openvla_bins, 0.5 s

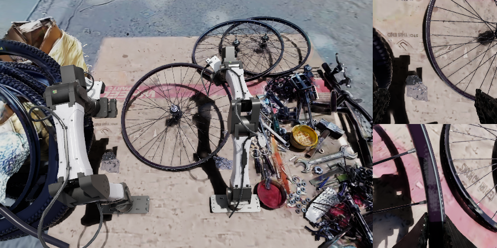R 155 -241 1060, -16 -7 98, 78 -62 9, 15. L -311 -43 763, 3 12 99, 100 -6 -2, 94. Camera 919, -2 -54 -84

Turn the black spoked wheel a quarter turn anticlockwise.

118 118 126 132 125 116 0 128 128 128 128 128 128 255
